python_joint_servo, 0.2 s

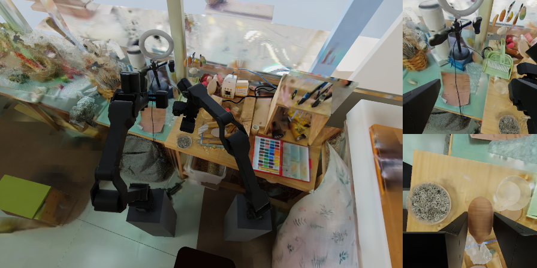R joints 36 133 120 -66 -8 -47, 387 79 160, 7 22 -97, 99 -12 5, 23. L joints -1 70 75 -43 0 0, 358 225 376, 79 -2 -62, -2 -100 0, 86. Camera -196 -16 1039, 50 3 -86, 6 -100 0
right.servo_j([0.631, 2.318, 2.089, -1.154, -0.135, -0.817])
right.gripper.move(0.023)
left.servo_j([-0.017, 1.224, 1.306, -0.748, 0.007, 0.006])
left.gripper.move(0.086)

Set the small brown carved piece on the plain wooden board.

right.servo_j([0.443, 2.304, 2.104, -1.222, -0.052, -0.977])
right.gripper.move(0.000)
